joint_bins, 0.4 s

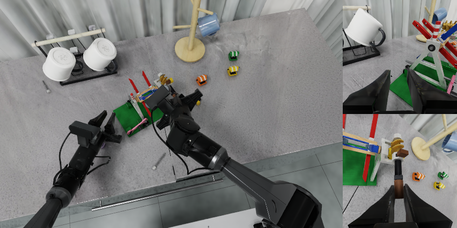R joints 38 107 -96 -45 54 28, 446 -78 149, 74 -11 -67, 32 -81 49, 13. L joints -11 103 -48 30 -45 -23, 464 152 86, 85 -48 -20, -49 -87 0, 24. Camera 141 -2 759, 39 -7 -92, -20 -98 -1

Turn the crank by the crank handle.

130 131 132 124 127 135 0 128 128 128 128 128 128 65
